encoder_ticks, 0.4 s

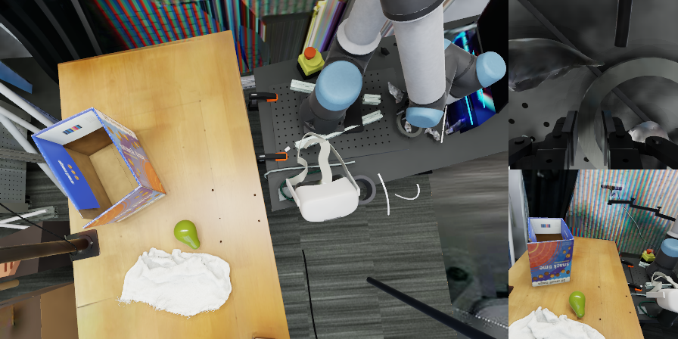R joints -27 -92 147 -133 -97 -72, -277 24 -32, 23 1 -97, -70 70 -16, 16. Camera 254 340 899, -1 -17 -98, -100 8 0
1740,1003,3722,531,947,1225,16

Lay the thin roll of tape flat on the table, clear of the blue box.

1622,783,3702,696,971,1155,0
